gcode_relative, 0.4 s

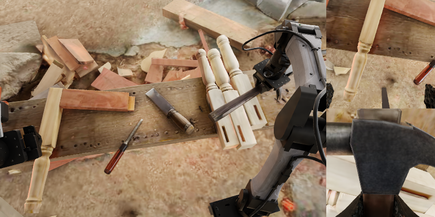R 345 -422 111, -4 3 -100, -96 -29 3, 28. L 272 293 297, 45 1 -89, 1 -100 0, 94. Camera 49 10 799, 41 -11 -91, -26 -97 0

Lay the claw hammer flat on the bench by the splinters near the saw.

T1 G91 G1 X6.8 Y-29.9 Z-0.8 A0.1 B-0.1 C15.5 S0.0
